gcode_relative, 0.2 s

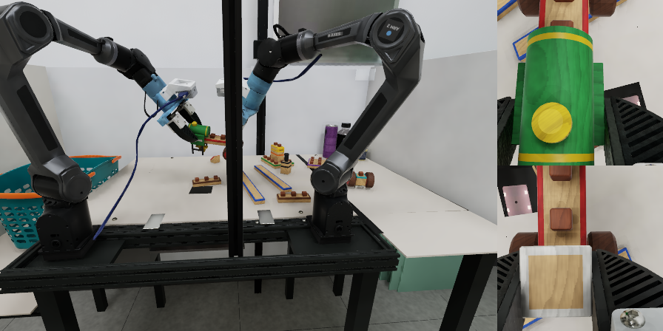R 219 -73 192, 40 40 -82, 91 -23 33, 31. L 250 42 185, 14 -59 -79, -91 23 -33, 45. Camera -494 -54 318, 95 -8 -31, -9 -100 0

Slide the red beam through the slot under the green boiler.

T1 G91 G1 X0.1 Y-19.9 Z-13.5 A-3.9 B1.3 C-1.5 S0.0
T2 G91 G1 X0.2 Y0.4 Z0.6 A0.2 B0.0 C0.0 S0.0
